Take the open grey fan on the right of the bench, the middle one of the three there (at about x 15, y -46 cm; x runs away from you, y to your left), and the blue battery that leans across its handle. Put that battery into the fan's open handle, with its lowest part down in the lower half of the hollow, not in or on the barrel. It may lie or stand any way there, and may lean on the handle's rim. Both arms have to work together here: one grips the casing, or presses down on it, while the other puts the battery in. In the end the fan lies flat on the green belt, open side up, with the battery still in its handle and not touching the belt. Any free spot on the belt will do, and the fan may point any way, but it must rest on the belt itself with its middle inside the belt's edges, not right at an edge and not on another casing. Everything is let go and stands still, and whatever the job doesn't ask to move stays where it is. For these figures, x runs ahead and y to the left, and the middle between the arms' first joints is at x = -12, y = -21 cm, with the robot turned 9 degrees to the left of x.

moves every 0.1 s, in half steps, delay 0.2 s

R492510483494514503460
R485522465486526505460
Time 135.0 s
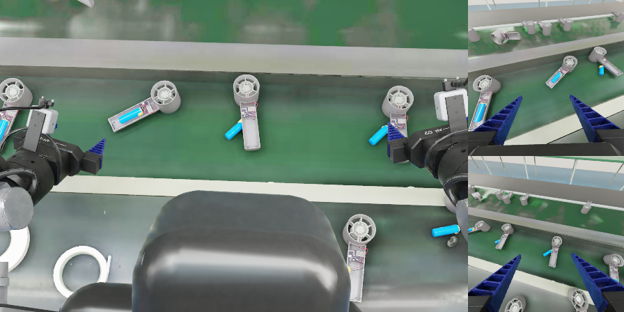C569 R575731355484560579598498521096e597704240 L420764362528558576595496469103e407722245

R468530451483532510460
R465532447481538510469
R461532443481540510482
R463530445481540510494
R461532443479540512500
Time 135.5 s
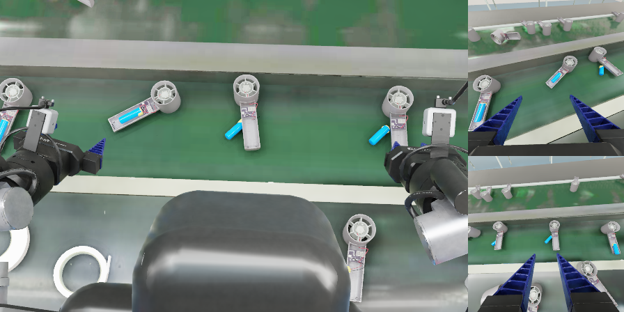C569 R571739343505571570599506488040e590710242 L420764362528558576595496469103e407722245

R463532445481540512500
R463534445481540512500e465522533
R463536443479540510500e552458564
R467534445479540510500
R476538436474542506500e605364625
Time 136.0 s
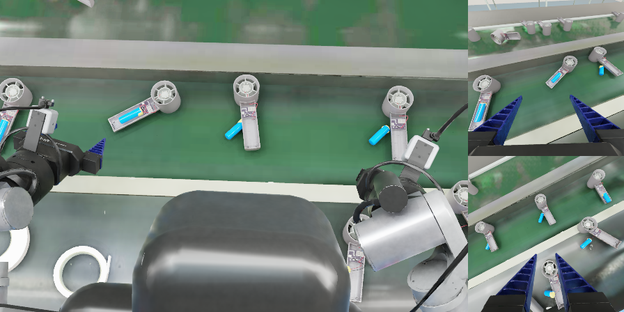C569 R561748328519584551585512449039e584713252 L420764362528558576595496469103e407722245

R480542428472548506500e565382621
R483544423472554504500e527412602
R481542425472552504500e501450574
R478538436474546506500
R475534444479542508500
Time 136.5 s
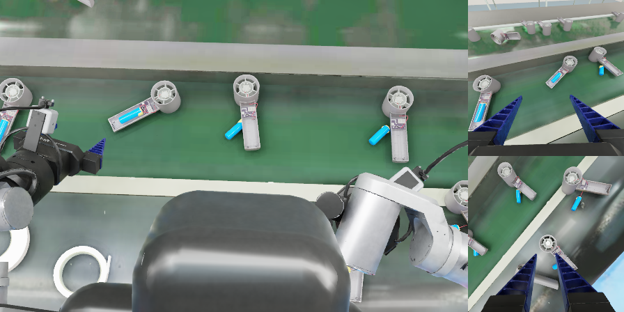C569 R554758311526594522557503418039e597696272 L420764362528558576595496469103e407722245

R471536442479542510500e487512507
R475530450481536508500
R480526458485530507500
R488514477490516505500
R497504494e503490508
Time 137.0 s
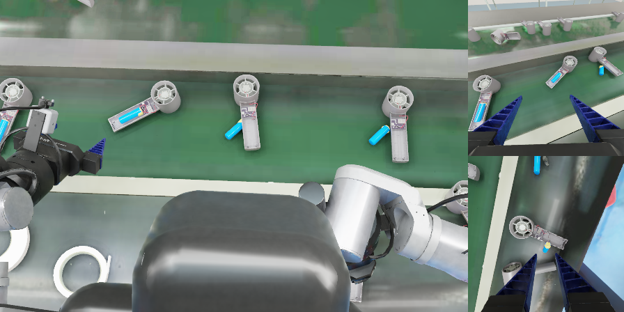C569 R547766297522598496524490404039e594697276 L420764362528558576595496469103e407722245

Re505486512
hold
hold
hold
R498512502496516502500
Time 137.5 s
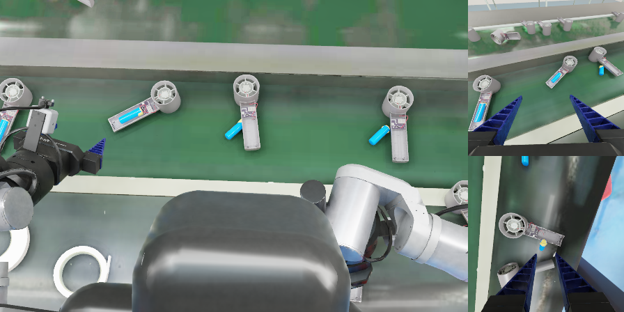C569 R547767296521598494523489403039e594696276 L420764362528558576595496469103e407722245

R494522505492530505500
R493530509491536507500
R493536509491540509500e507486507
R496538504491534507500e509482509
R506536503492522503500
R502536498496512502500
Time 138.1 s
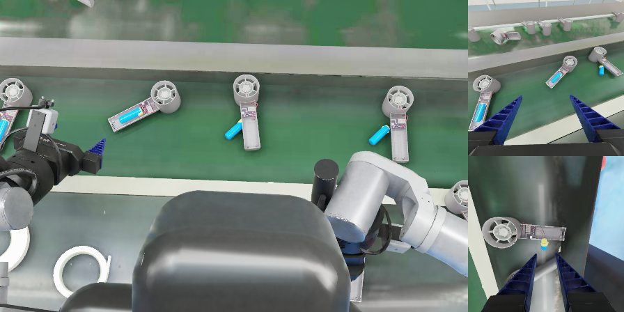C569 R545775298511598481493482402039e594697275 L420764362528558576595496469103e407722245

R501536492
R501532490
R501526492e500498502
R502514496500500500461e503492508
R504504500500500498461
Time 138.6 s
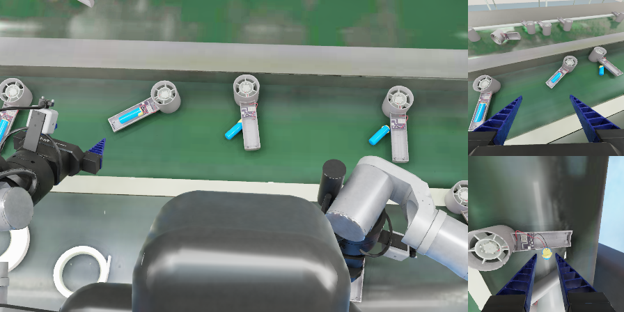C569 R545783297508597479488480403039e594698274 L420764362528558576595496469103e407722245

R500502500500500500477
R498502500500500500486
R498500500500500500486
R498500500500500500486
R496482498 L533496485499508492460
R492462499500498502490 L568490472499516484460
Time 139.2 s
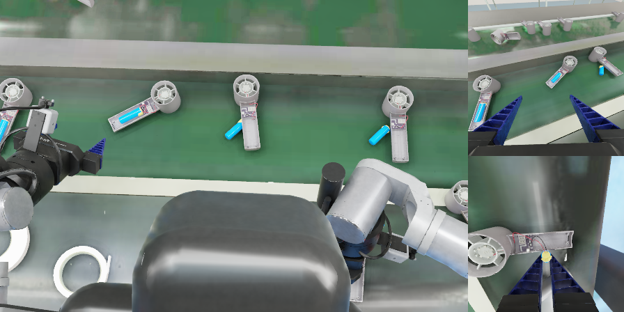C569 R546783297509597479488480403015e595696275 L420764362528558576595496469103e407722244

R489438509509492509490 L595488458498522478460
R487424515515486515490 L610486452498524474472
R482428522520480522490 L614488450496526474485
R476436528525474528490 L614486450498526474495
R471454535527472530490 L612484450498524474500
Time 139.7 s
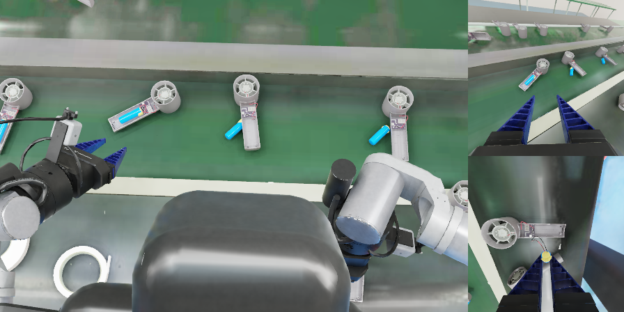C569 R543769299500599488500488401015e600689273 L445760352554551567584476451044e408722241

R463470539529472530490 L614486450496524474500
R461484540527474530490 L612484450498526474500e504502502
R460490542527476530490 L612486450498526472500e505502506
R460492544527476530490 L612488450498526474500
R460492542527474530490 L616484452498526472500
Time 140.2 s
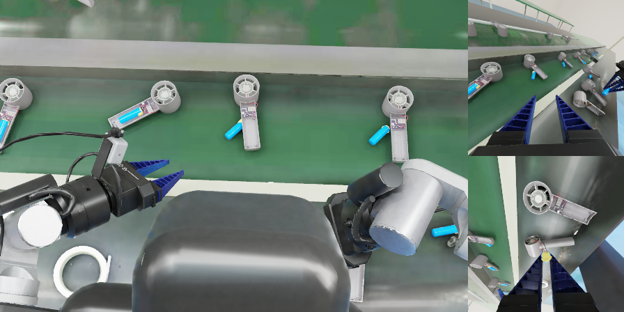C569 R532761309472596510525517405015e607683265 L474756339578536551562457435044e412724240

R464492543525474528490 L601486457496524476500
R464494543525476528490 L585490464496520480500e508504521
R460492546527476530490 L547494482499510490500e489498515
R460494544525476530490 L511502493
R462494548525476530490
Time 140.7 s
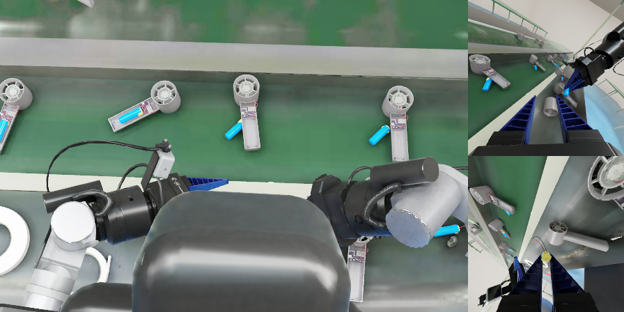C569 R521758320443579520540549422015e606686262 L497752329591520535540446426044e416725244

R462494548525476530490
R464492545525478528490
R462492546525476530490 Le482494506
R468492543522478526490 Le478494506
R475494538518484521490
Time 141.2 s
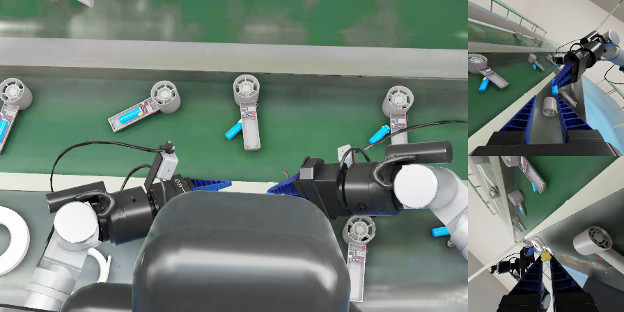C569 R509756330418554518539576449015e598698264 L497752329591520535540446426044e414725244

R486496521509492511490
R497498508
hold
R500496502
hold
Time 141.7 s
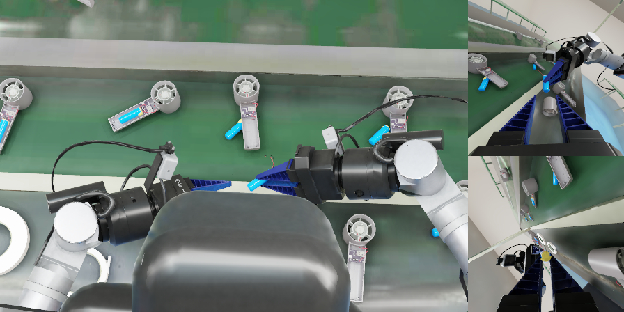C569 R506756335412545516535583457015e591705269 L497752329591521535540446426044e412724245

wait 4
L510502503498496502500
L521504506494492505500
L531504505494492505500
L533506505496494504500
L531506507e503502514
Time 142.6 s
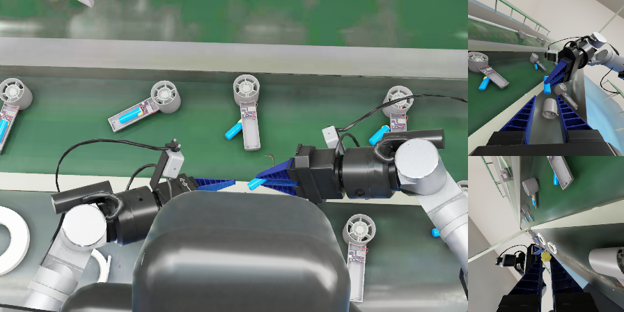C569 R506755335412545516535583457015e591705269 L500753331589524538545445430044e413725245

L529504509500498502500e498500520
L521508508
L519506506
L510506505500500500460
L504504502500500500460
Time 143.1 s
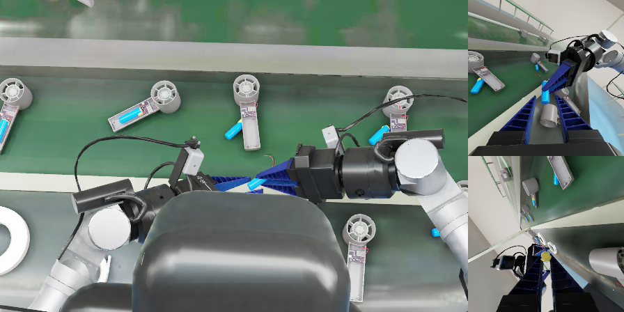C569 R506755335412545516535583457015e591705269 L507754333588526540547445431044e415725248

L500502500500500500471e489496507
L502500500500500500484e489496507
L502500498500500500484
L500500498500500500484
L500500500
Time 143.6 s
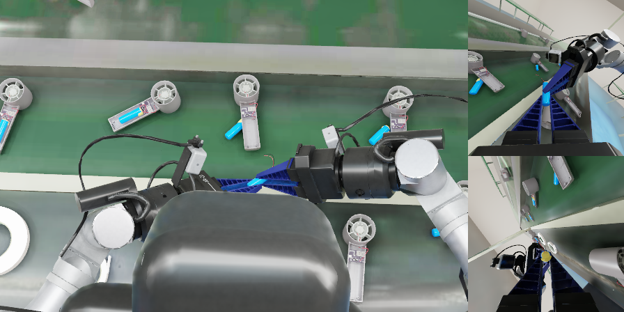C569 R506755335412545516535583457015e591705269 L507755333588526540548445431016e414725249

R500500500500500500524
R500500500500500500524
R518492496500500500518
R534484493
R551486489495504494500
R555488485489508491500 Le489496507
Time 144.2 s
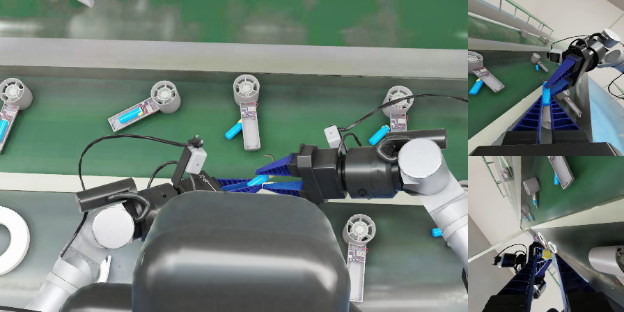C569 R509753335412545516535583457038e593703267 L507755333588526540548445431016e413725250

R562500478480514484539 L500498500503502508490e483494514
R564512476472520476539 L498498500507506515490
R566520472469522471524 L498490502514510523490
R563522468467520471505 L494490505517512533490
R563522466465520471500 L497484506519514536490
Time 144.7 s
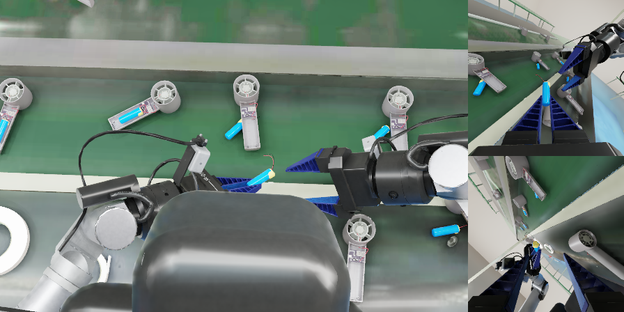C569 R526754330425563518539566435076e603693263 L507755334586534538551454427016e411724253

R566522470465522469500 L497482508521514538490
R566522470465522469500 L497484506522514540490
R565520468465522469500 L497484506522516540490
R564520470465522471500 L497484506519514534490
R564520470467520471500 L497486506517510529490
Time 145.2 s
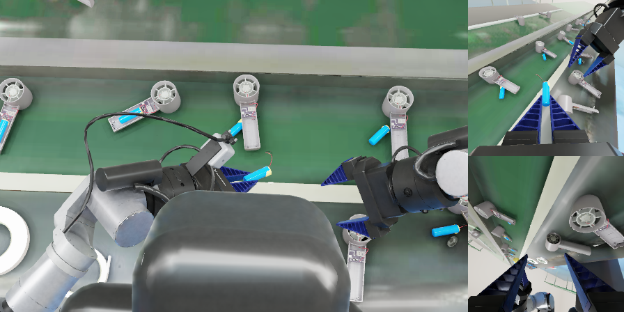C569 R543760322448585507535528411076e608680264 L505752335574557536551488415016e410722262

R560518475470520475500 L500492502509506515490
R552516479474516478500 L504494500
R531510489487508487500
R508504497
hold
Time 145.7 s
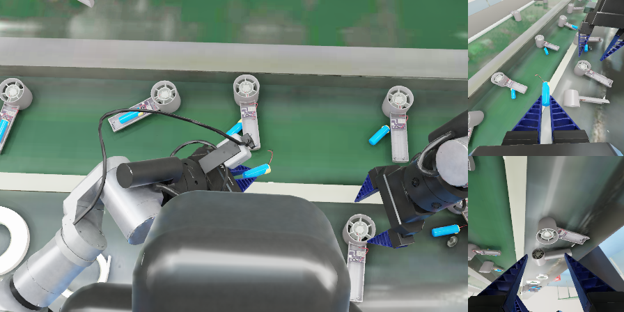C569 R556764317466594493523501403076e608676268 L504751336568563537548500412016e411721269

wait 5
R502516498
R502532500500498498500
R500544498
R500546500
R502542498
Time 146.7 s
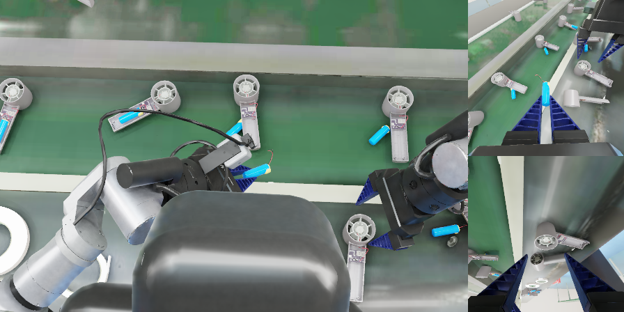C569 R556769317467594492524500403076e607679268 L504751336568563537548500412016e412721269

R500536496
R500530498
R500524498
R500514500498498500460
R498506500498498502460
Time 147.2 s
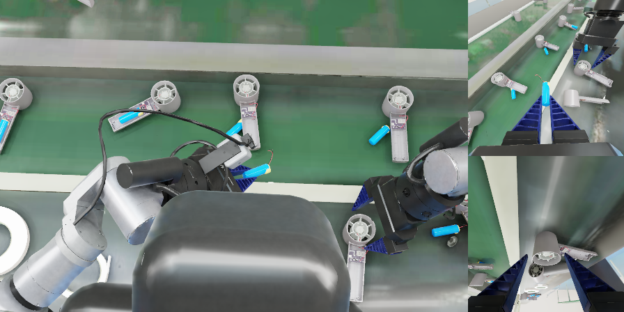C569 R557778317467594492524500403076e605684269 L504751336568563537548500412016e412721269

R498500500500500502460
R498500500500500500460
R498500500500500500460
R498500500500500500460
hold
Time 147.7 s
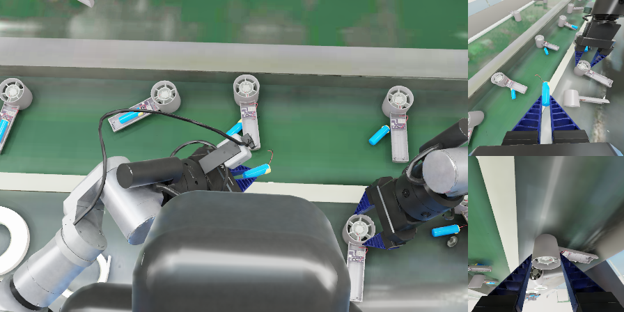C569 R557779317467594491525500403055e605684269 L504751336568563537548500412016e412721269

hold
R498482500
R498464500
R495446508500504500490
R489438515502506500490
R478442526502514502490
R471452533500522502490
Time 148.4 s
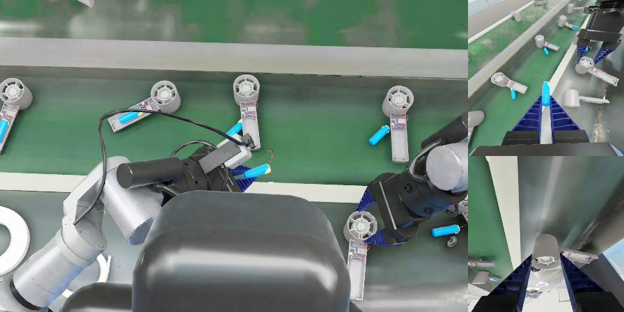C569 R556770317467594492522499402055e606681270 L504751336568563537548500412016e412721269

R462468544502530500490
R456480552502536500490
R447490555502540502490
R447496557502544500490
R445498555500544502490
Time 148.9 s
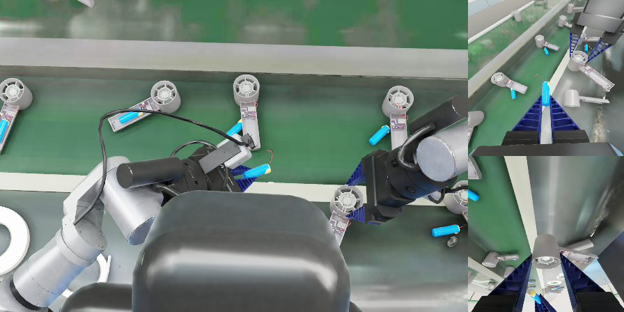C569 R546763329467594503489500401055e605680273 L504751336568563537548500412016e412721269

R443498555500544502490
R445498555500544500490
R444496553502542502490
R452496546502536500490e464534525
R459498538500530500490e462532525
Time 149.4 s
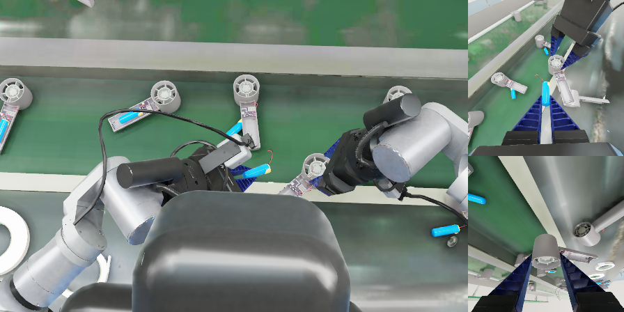C569 R533763345471594518447500415055e599686280 L504751336568563537548500412016e412721269

R476496524500516502490
R495496508
hold
hold
hold
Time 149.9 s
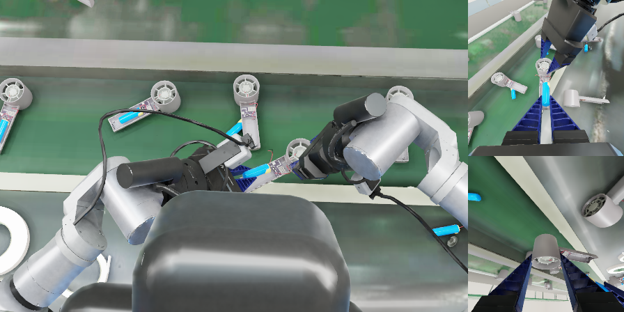C569 R527763349473594521437500422055e594690283 L504751336568563537548500412016e412721268

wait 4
L502510504
L505520506502498498490
L505528508502498496490
L505534506500498496490
L505534508500498496490
L505532506502498498490
L500530502
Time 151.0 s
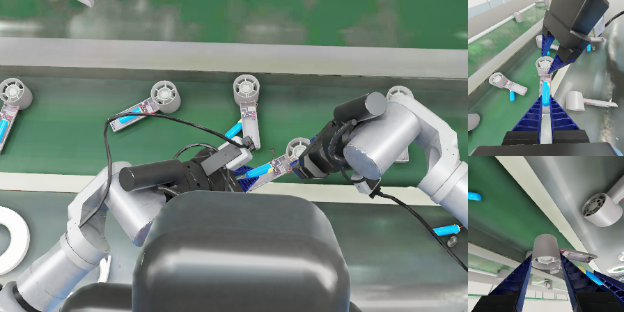C569 R527763349473594521437500422055e594690283 L506757338569560539549501413016e412722266

L500528500
L498522500
L500518498
L500512498498500498514
L500506498498500498513
